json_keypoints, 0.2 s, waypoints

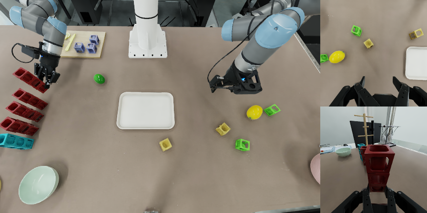R 385 -545 85, 70 -42 -57, -51 -86 0, 45. L 503 335 181, 0 0 -100, -1 -100 0, 88. Camera 804 10 700, -41 7 -91, 5 100 5
{"right": {"points": [300.9, -494.7, 154.3, 401.8, -517.2, 85.1, 368.4, -573.3, 85.5]}, "left": {"points": [503.2, 334.2, 301.2, 502.4, 280.9, 181.0, 503.5, 388.5, 181.4]}}

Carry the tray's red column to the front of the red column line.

{"right": {"points": [299.1, -508.5, 133.9, 389.7, -548.6, 65.1, 377.0, -569.9, 65.3]}, "left": {"points": [503.1, 334.2, 301.1, 502.2, 281.0, 180.9, 503.3, 388.6, 181.4]}}
